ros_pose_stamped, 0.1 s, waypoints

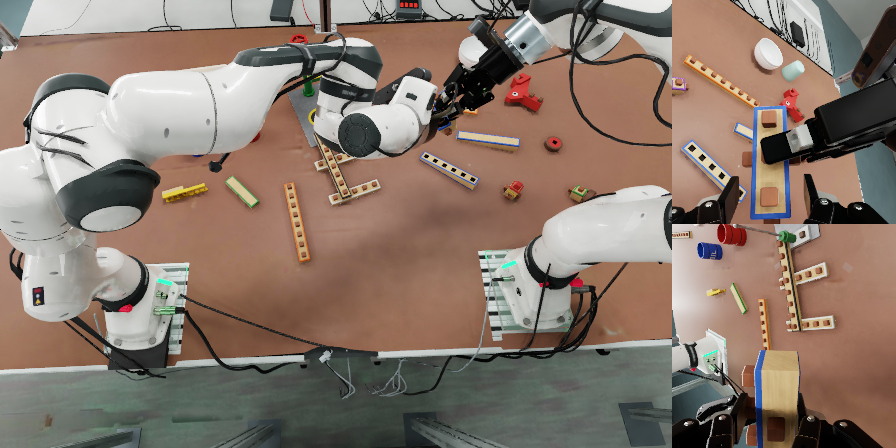R 311 -265 336, -22 67 -71, 3 -72 -69, 43. L 279 -255 337, 53 -62 -58, -5 -70 71, 57. Camera -257 11 1030, 39 -1 -92, -5 -100 -1
right_pose: {position: {x: 0.3107, y: -0.2647, z: 0.3356}, orientation: {x: -0.923, y: -0.056, z: 0.096, w: 0.368}}
right_gripper: {position: 0.0434}
left_pose: {position: {x: 0.2792, y: -0.2548, z: 0.3367}, orientation: {x: 0.884, y: 0.084, z: 0.263, w: 0.378}}
left_gripper: {position: 0.0575}

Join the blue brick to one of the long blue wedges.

right_pose: {position: {x: 0.3105, y: -0.2769, z: 0.3173}, orientation: {x: -0.932, y: -0.027, z: 0.109, w: 0.344}}
right_gripper: {position: 0.0028}
left_pose: {position: {x: 0.2688, y: -0.2427, z: 0.3468}, orientation: {x: 0.885, y: 0.080, z: 0.265, w: 0.375}}
left_gripper: {position: 0.0576}
